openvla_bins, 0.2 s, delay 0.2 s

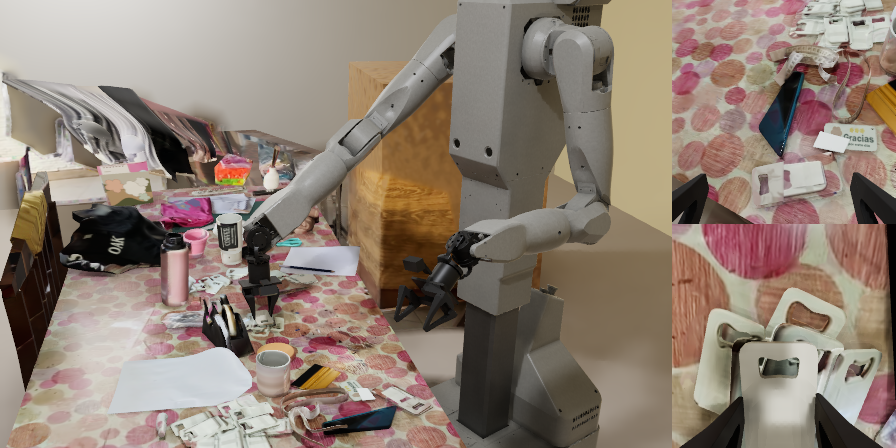R -195 238 1848, 5 98 20, -94 11 -32, 42. L 165 209 1503, -59 73 -33, -57 -10 81, 89. Base. Camera 889, 0 -94 -34

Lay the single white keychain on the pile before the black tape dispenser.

129 128 128 128 129 127 88 128 128 128 128 128 128 253 128 128 128
